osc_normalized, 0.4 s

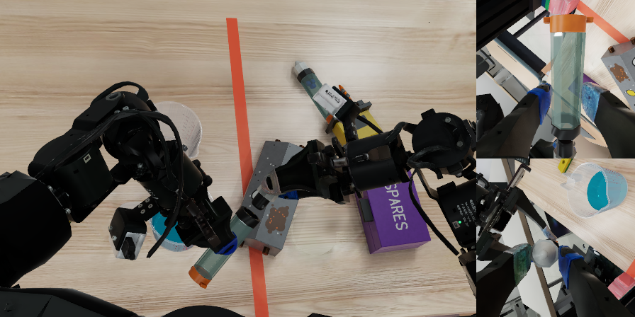R 227 25 226, -1 79 -61, 13 -60 -79, 23. L 176 78 183, -42 -58 -70, 75 21 -63, 27. Camera 1 202 865, 37 -20 -91, -8 -98 18

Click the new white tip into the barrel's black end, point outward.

[-0.052, 0.042, -0.049, 0.000, 0.000, 0.000, 1.00, 0.000, 0.000, 0.000, 0.000, 0.000, 0.000, 1.00]
